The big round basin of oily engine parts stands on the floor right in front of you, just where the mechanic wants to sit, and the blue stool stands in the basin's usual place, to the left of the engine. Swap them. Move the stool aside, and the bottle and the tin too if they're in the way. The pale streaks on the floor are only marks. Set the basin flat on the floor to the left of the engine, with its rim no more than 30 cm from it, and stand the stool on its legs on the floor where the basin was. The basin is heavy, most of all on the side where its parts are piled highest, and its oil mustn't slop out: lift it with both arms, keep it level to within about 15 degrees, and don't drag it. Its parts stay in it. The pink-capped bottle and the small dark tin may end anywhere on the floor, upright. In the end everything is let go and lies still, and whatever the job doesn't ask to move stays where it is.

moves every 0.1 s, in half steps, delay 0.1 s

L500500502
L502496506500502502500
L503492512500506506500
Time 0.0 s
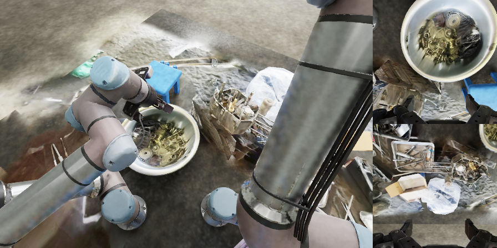C559 R606565345527587541417500556088 L480643358528588538417502556088

L505488522499510508500
L506482532499514512500
L507478545499520516500
L508474557499524518500
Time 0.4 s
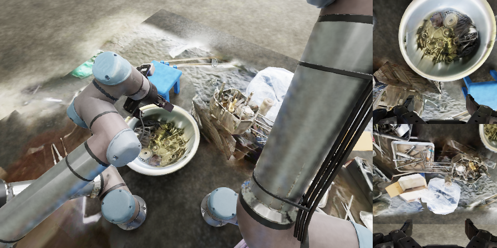C559 R606565345527587541417500556088 L481642360527589537419500559088

L509472569499528522500
L509472581496532524500
L508474593496536526500
L505478607494540526500
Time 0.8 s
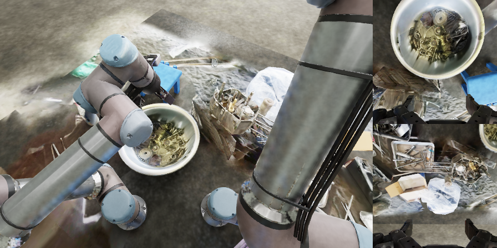C559 R606565345527587541417500556088 L482638368523591534427493568088

L502484620492542526500
L497490632490546525500
L490498644490548523500
L482508655488552523500
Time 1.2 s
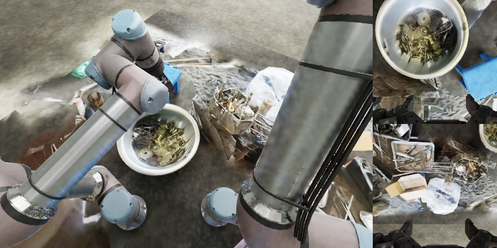C559 R606565345527587541417500556088 L482636381518594527441488580088

L471518664487554521500
L458530674485554519500
L446542681485556515500
L434556684483556513500
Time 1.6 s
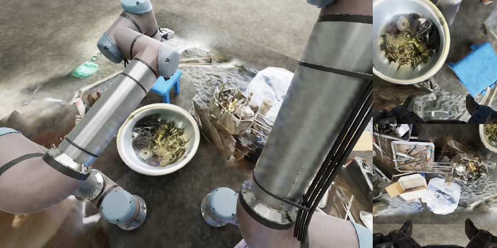C559 R606565345527587541417500556088 L480638400514597519461488591088

L420568685483558509500
L406580682484558505500
L392592679484558501500
L378602672484556499500
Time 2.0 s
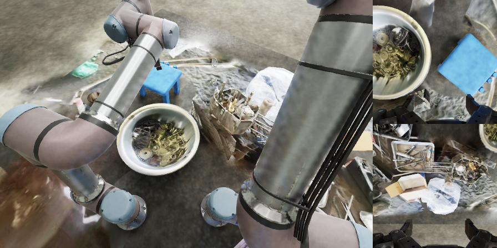C559 R606565345527587541417500556088 L471645422513599509484493598088

L367610663486554495500
L358618653486552493500
L352624640489550491500
L347628626489548489500
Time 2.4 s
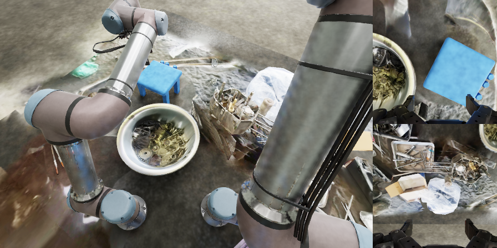C559 R606565345527587541417500556088 L456657442515599499507500600088

L346630612491546487500
L345630598493544485500
L350626584493540484500
L355622571495538484500
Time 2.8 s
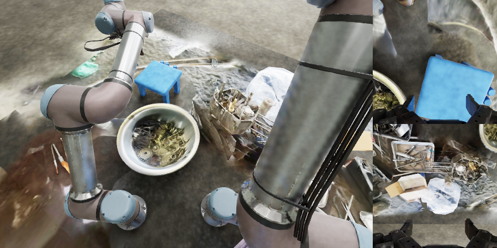C559 R606565345527587541417500556088 L438673457519598492526503596088

L366614557497534484500
L377606544499530486500
L391594535499526488500
L408580526499520488500
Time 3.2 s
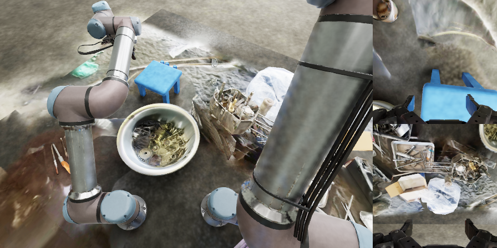C559 R606565345527587541417500556088 L422686464524596487540502591088

L427564519499516490500
L447546513500510494500
L465530508500506496500
L480518505
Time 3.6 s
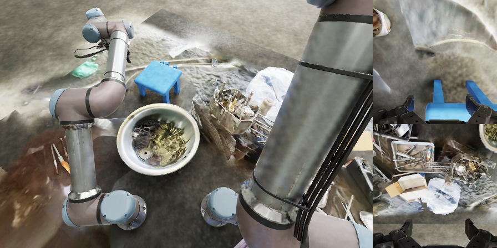C559 R606565345527587541417500556088 L413694467526595485547501588088

L490510501
L494506502
L498504502
hold
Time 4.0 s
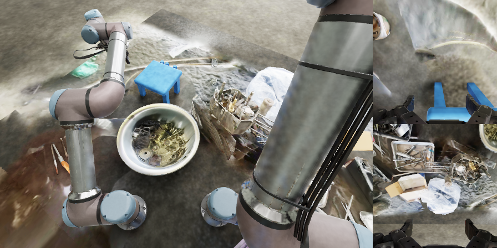C559 R606565345527587541417500556088 L411696467527595485548500588088

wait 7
L510530495495502490500
L539596481482502469500
L564654468469502448500
L571668465468500442500
L556634470473500452500
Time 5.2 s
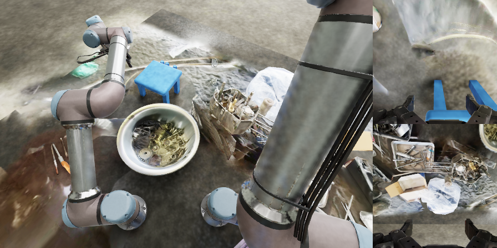C559 R606565345527587541417500556088 L414705466536591480549500587088

L537588480482498469500
L521548487489498481500
L511524493495500492500
L504512494
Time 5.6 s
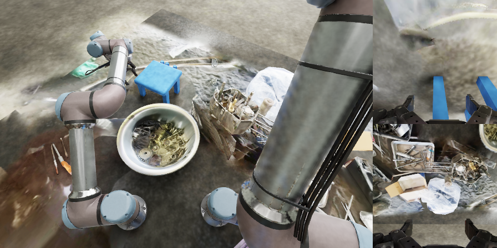C559 R606565345527587541417500556088 L420718463550582472548500588088

L502506496
L502504498
L500504498
hold
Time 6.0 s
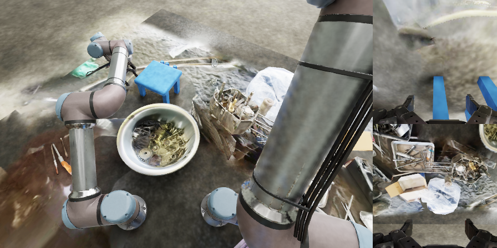C559 R606565345527587541417500556088 L420719463551581472548500588088

hold
hold
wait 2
L510506495498500498482
L519514491498500496482
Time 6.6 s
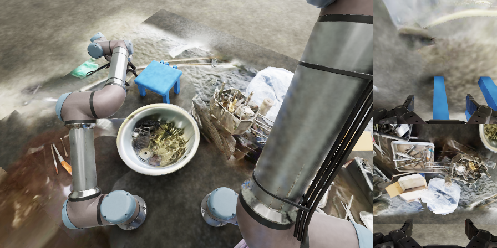C559 R606565345527587541417500556088 L420719463551581471548500587088

L527520486496500494482
L533524484496500494490
L537522482496500494491
L537522484496500494500
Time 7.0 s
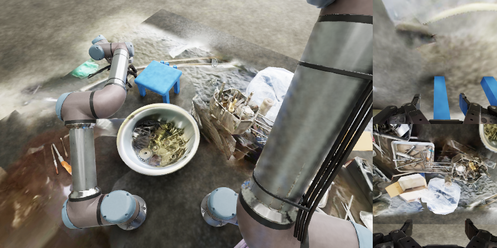C559 R606565345527587541417500556088 L422722461553579470548501588069

L537522482496500494500
L537522482497500492500
L539524483497500492500
L539524483497500492500
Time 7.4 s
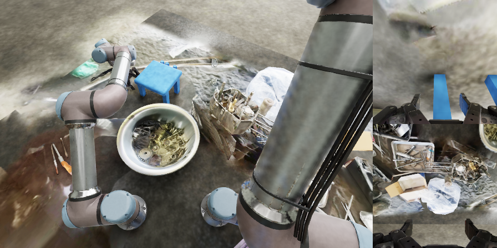C559 R606565345527587541417500556088 L426725459555577469548501588070

L539524483499500492500
L537524484498500494500
L529516488
L521508491
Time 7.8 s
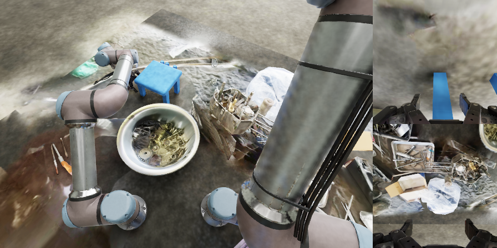C559 R606565345527587541417500556088 L431729457558575468548500588070

L512500495500500498460
L508496499500500498460
L506496498500500498460
L504496500
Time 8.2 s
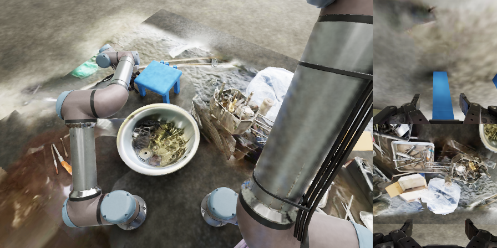C559 R606565345527587541417500556088 L432730456559574468548500588065

L504496500500500500460
L502496500500500500460
L502496500500500500468
L502496500500500500470
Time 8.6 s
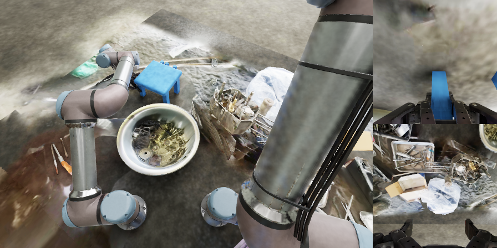C559 R606565345527587541417500556088 L432729456559574468548500588031

L502496500500500500470
L502496500500500500470
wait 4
L502486502
L502474500
L502462500500500498490
L500456500498500496490
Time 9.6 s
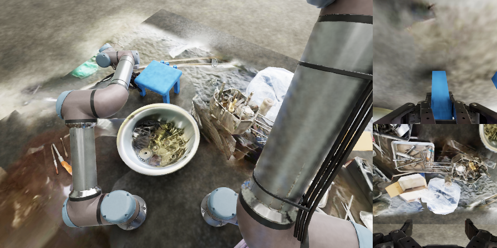C559 R606565345527587541417500556088 L433728456559574467548500588031

L500452500
L500450500498500494490
L498450500
L496450500498500494490
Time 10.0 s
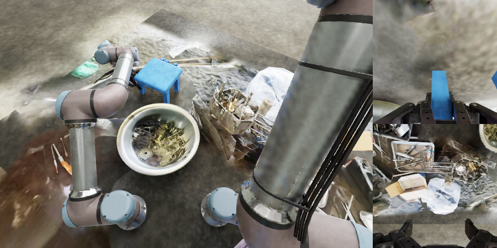C559 R606565345527587541417500556088 L433723456560573467548500588031

L496458500
L496458500
L496458500498500496490
L498458500
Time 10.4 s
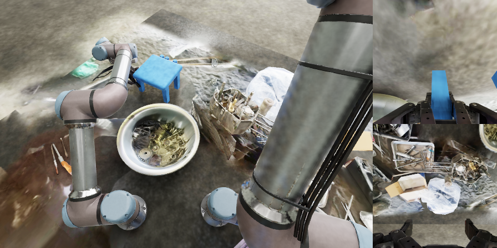C559 R606565345527587541417500556088 L433717456561572466548500588031

L498454500496500496490
L498454500
L496456500496500496490
L496456500496500496490
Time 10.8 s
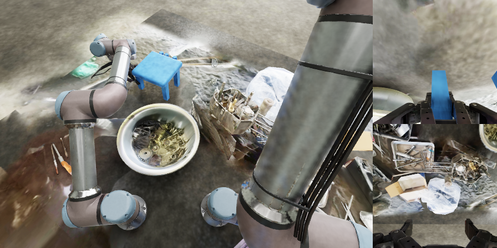C559 R606565345527587541417500556088 L433711456562570466548500588031

L496456500496500494490
L496466500
L496478500
L496488500
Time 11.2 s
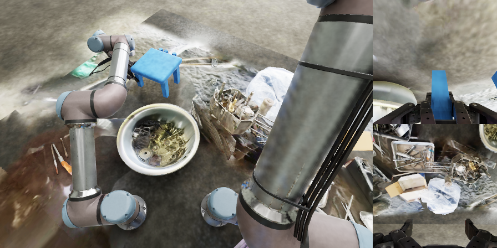C559 R606565345527587541417500556088 L433705456564569465549500587031

L496496500
hold
L496504500
L498506500
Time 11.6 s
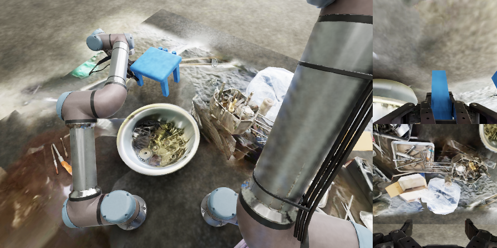C559 R606565345527587541417500556088 L433704456564568464549500587031

L498506500
L498506500
L498506500
L498506500
L498504500
L498504500
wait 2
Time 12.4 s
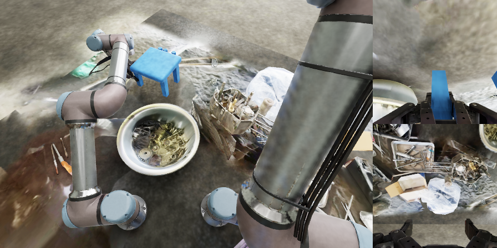C559 R606565345527587541417500556088 L433704456564568464548500587031

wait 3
L492498501500496502490
L470500504500490502490
L433502508502478506490
L387502507501464508490
L339502505503450510490
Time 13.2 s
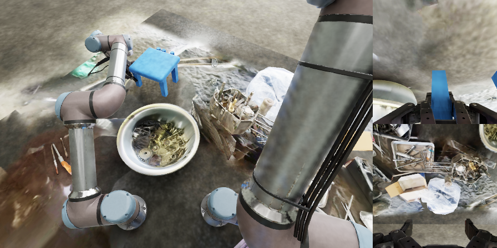C559 R606565345527587541417500556088 L429705457565568467545501589031

L294502496503436512490
L253502483503422512490
L299500481501436510490
L274498463501428508490
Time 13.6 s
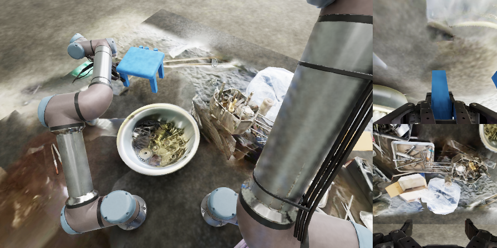C559 R606565345527587541417500556088 L407706457568572484522501598031

L253496441501420508490
L299496449502434506490
L269494422502422506490
L250492395502414504490
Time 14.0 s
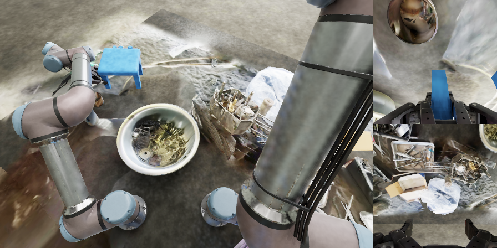C559 R606565345527587541417500556088 L380707452567574504492501600031

L298492408502430502490
L278488377502420502490
L270484348504412500490
L318486374504430500490
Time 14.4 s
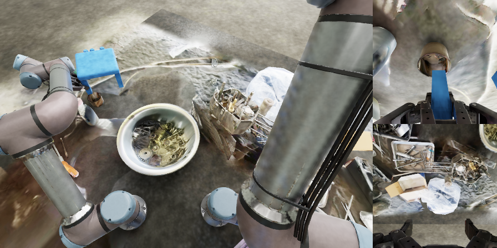C559 R606565345527587541417500556088 L353706440561575525461501592031

L306482343504420498490
L309480321506416496490
L352482352506434498490
L351480330506428496490
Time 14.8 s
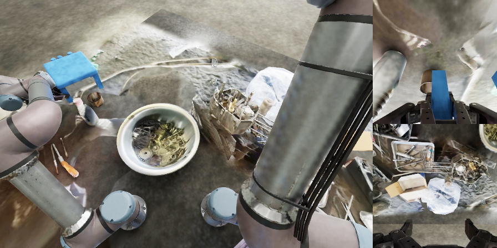C559 R606565345527587541417500556088 L329705422550574545433500574031

L362478318508428497490
L369476303508426495490
L381474300510426495490
L402476313510434495490
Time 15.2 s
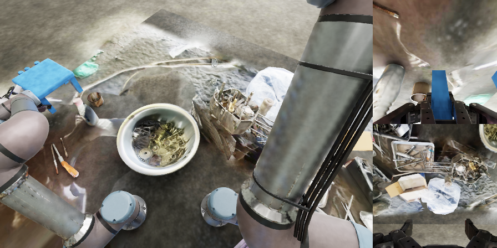C559 R606565345527587541417500556088 L312703401535572560414499551031

L426478343510446495490
L450482382508460497490
L469488424506474498490
L485490455504484498490
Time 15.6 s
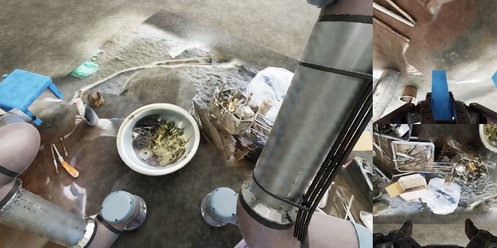C559 R606565345527587541417500556088 L302701382521569569404500529031

L493494478502492500490
L497494490
L498494496
L500494498
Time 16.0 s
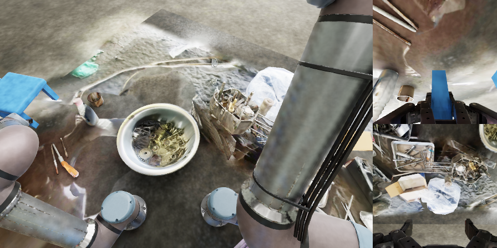C559 R606565345527587541417500556088 L300700378518568571403500524031

L500496498
L500496498
L500496498
L500496500
L500496500
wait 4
L500512500
L500524498
L500536498498502500490
L500546498
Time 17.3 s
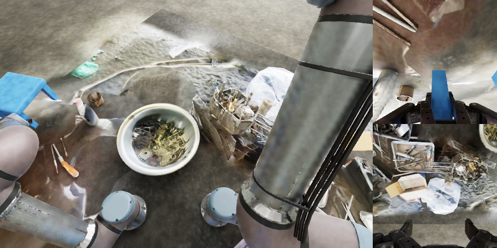C559 R606565345527587541417500556088 L300700377517568571403500524031

L500552498
L500554498496502500490
L500554498
L500554498
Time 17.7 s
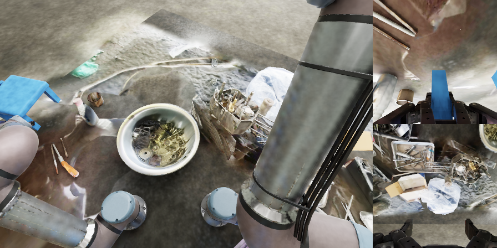C559 R606565345527587541417500556088 L300706377518569570403500525031

L500554498
L500556498496502500490
L500556498
L500556498
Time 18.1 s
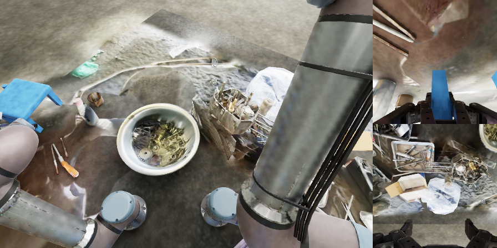C559 R606565345527587541417500556088 L300711377518570570403500525031

L502556498
L502556498496502502490
L502556498
L502556500
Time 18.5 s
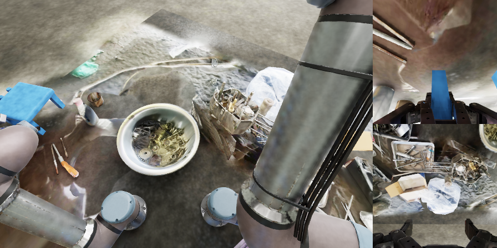C559 R606565345527587541417500556088 L300717376518570569403500525031

L502552500
L502550500
L502542500
L502538500
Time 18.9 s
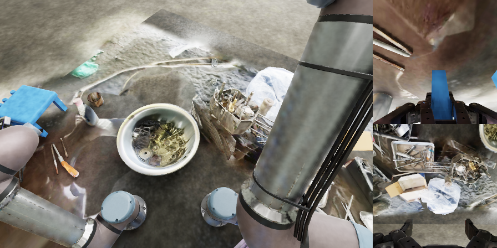C559 R606565345527587541417500556088 L300723376518571568403499526031

L502530502
L502526502
L502520502500500500540
L502514502500500500540
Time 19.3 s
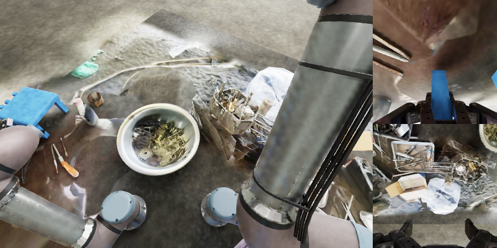C559 R606565345527587541417500556088 L300726376518571568403499526031

L502510502500500498540
L502508500498500498540
L502508500498500498537
L502508500498500498522
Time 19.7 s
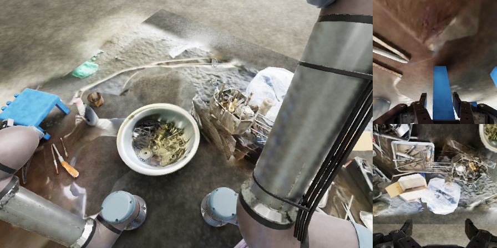C559 R606565345527587541417500556088 L300727376518571568403499526055

L502506500500500500507
L500506502
L502506502
L502506502
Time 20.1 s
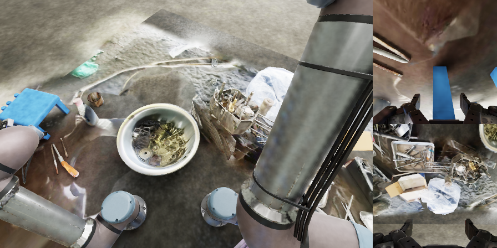C559 R606565345527587541417500556088 L300727376517571568403499526070

L502506500
L502506500
L502508500
L502508500
L501500490
L497494482
L496488472
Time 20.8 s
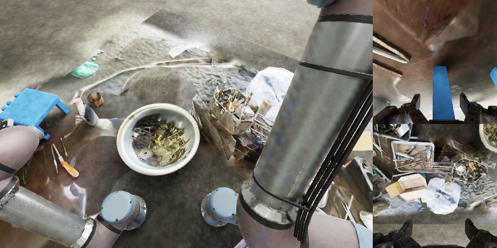C559 R606565345527587541417500556088 L300727376517571568403499526070

L492480463
L491476461
L491476459
L491476459
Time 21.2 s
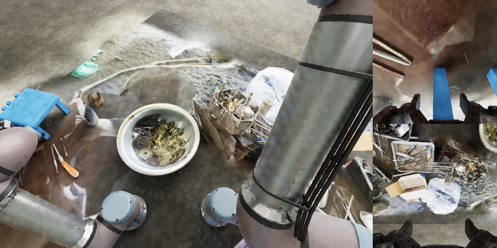C559 R606565345527587541417500556088 L299725372517571568403499526070

L490478463
L492474467
L492470471
L494464474
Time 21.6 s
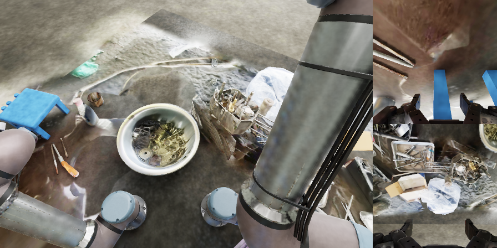C559 R606565345527587541417500556088 L298722368518571568403499526070

L494460476
L494458476
L494458476
L492456475
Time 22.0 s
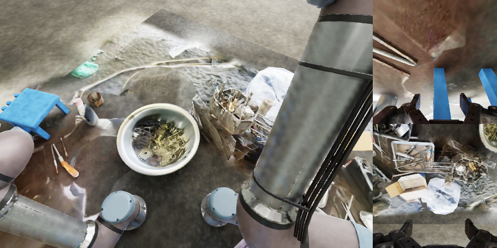C559 R606565345527587541417500556088 L297718365518571568403499526070

L492458475
L493456480
L495454484
L497452488
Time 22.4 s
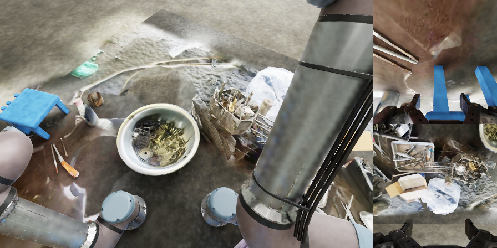C559 R606565345527587541417500556088 L296712362518571568403499526070

L497452490
L497452490
L497452492
L497450492
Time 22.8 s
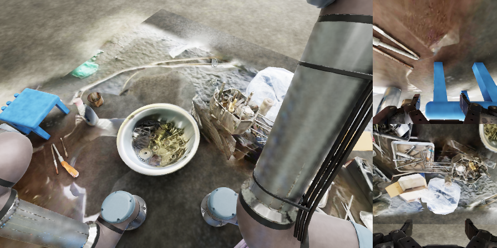C559 R606565345527587541417500556088 L296707360518571568403499526070

L497450492
L498450494
L500450498
L500450500
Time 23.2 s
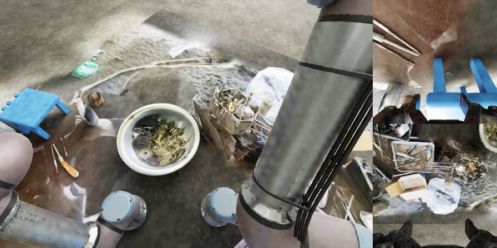C559 R606565345527587541417500556088 L296701360518571568403499526070

L500450502
L500450504
L500450504
L502450504
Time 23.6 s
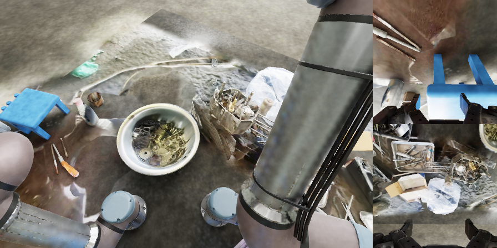C559 R606565345527587541417500556088 L296695360517571568403499526070

L502450504
L502460504
L502472504
L502484504
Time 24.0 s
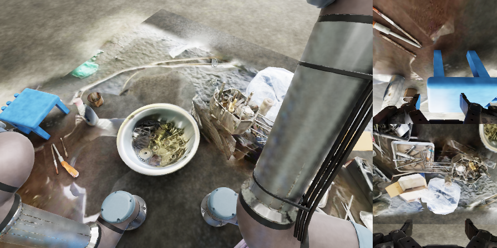C559 R606565345527587541417500556088 L296689360517571568403499526070

L502492504
L500496502
hold
hold
